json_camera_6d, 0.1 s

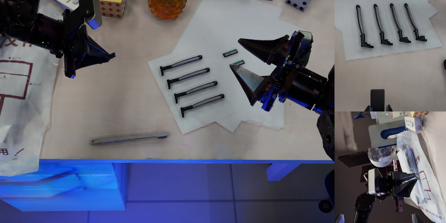R 129 -97 602, -80 -49 34, -7 64 76, 54. L -130 -113 700, 76 23 61, 18 82 -54, 9. Camera 697, 5 -44 -89
{"right": {"position": [0.129, -0.097, 0.602], "rotation": [0.595, -0.589, 0.547, -0.066, 0.642, 0.764], "gripper": 0.054}, "left": {"position": [-0.130, -0.113, 0.700], "rotation": [0.626, -0.520, -0.582, 0.180, 0.822, -0.541], "gripper": 0.009}}

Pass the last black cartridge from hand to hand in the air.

{"right": {"position": [0.085, -0.093, 0.580], "rotation": [0.615, -0.424, 0.665, -0.320, 0.637, 0.702], "gripper": 0.056}, "left": {"position": [-0.089, -0.121, 0.645], "rotation": [0.384, -0.592, -0.709, 0.158, 0.798, -0.581], "gripper": 0.000}}
